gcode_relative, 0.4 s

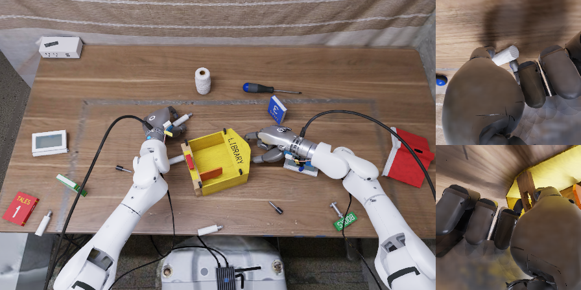R 546 -74 43, -20 67 -71, -96 -28 0, 20, tips -34 -151 231, -31 -177 231, -14 -149 134, 6 -152 126, 27 -156 120. L 683 152 11, 30 -40 -87, 80 60 0, 32, tips -42 146 232, -42 184 232, -9 137 133, 10 139 129, 36 142 125. Camera 108 25 1037, 43 -1 -90, -1 -100 0

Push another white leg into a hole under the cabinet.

T1 G91 G1 X0.0 Y0.0 Z0.0 A0.0 B0.0 C0.0 S0.0
T2 G91 G1 X-0.6 Y0.1 Z0.5 A0.0 B0.0 C0.5 S0.0
T2 M100 (thumb) 4.5 8.0 -3.6
T2 M100 (index) 3.1 -7.7 -2.8
